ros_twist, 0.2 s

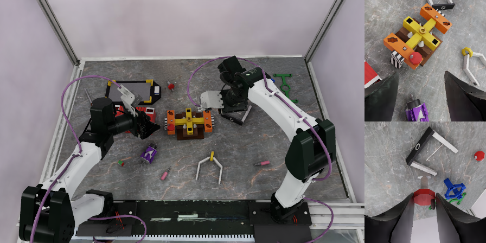R 353 -163 168, 28 13 -95, 94 16 30, 27. L 285 141 173, 54 -78 -33, -73 -62 28, 59. Camera -172 6 956, 50 3 -86, 1 -100 -3

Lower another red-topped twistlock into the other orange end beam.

right_twist: {linear: {x: -0.025, y: 0.175, z: 0.007}, angular: {x: -0.31, y: 0.32, z: 1.13}}
right_gripper: {position: 0.014}
left_twist: {linear: {x: 0.000, y: 0.000, z: 0.000}, angular: {x: 0.00, y: 0.00, z: 0.00}}
left_gripper: {position: 0.060}
